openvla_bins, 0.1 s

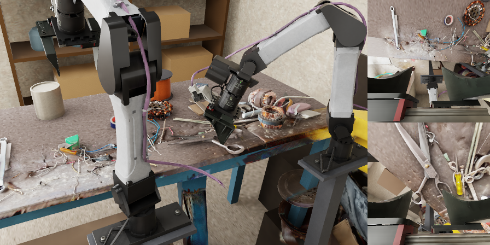R 126 34 1052, -38 77 52, 27 -44 85, 86. L -257 -136 798, -22 56 80, 89 -23 40, 87. Camera 570, 0 -88 -48

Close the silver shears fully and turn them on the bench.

128 130 129 127 129 127 255 128 128 128 128 128 128 255
